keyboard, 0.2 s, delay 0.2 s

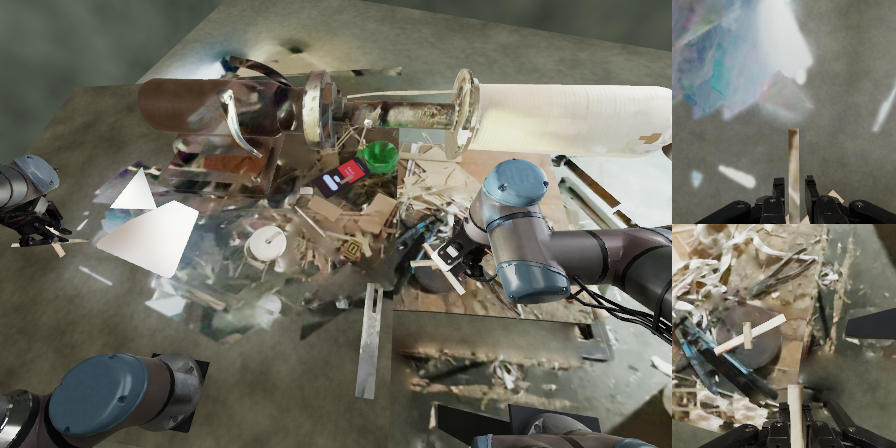R 229 679 256, 0 100 1, 7 1 -100, 12. L -820 710 372, 0 100 0, 2 0 -100, 19. Camera 1053, -7 88 47, 100 8 0

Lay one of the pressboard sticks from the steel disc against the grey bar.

R> a50 f10 s23 e2 x12 L> d1 f1 x1
